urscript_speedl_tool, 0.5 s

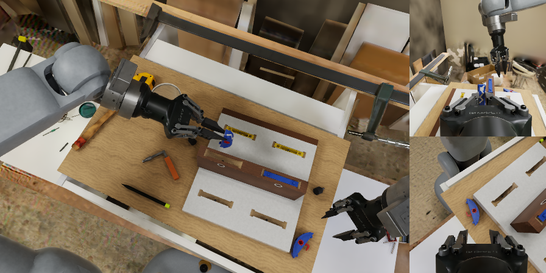R 277 692 62, -30 95 -10, -46 -5 89, 42. L 38 578 233, 89 39 -24, -25 -1 -97, 12. Camera 1161, 0 93 37, 100 0 0

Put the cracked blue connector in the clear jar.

speedl(in_tool([0.013, 0.002, 0.034, 0.14, -0.05, -0.32]), a=5) # right
rq_move(150) # right
speedl(in_tool([-0.034, -0.060, -0.097, 0.18, -0.03, -0.08]), a=5) # left
rq_move(255) # left
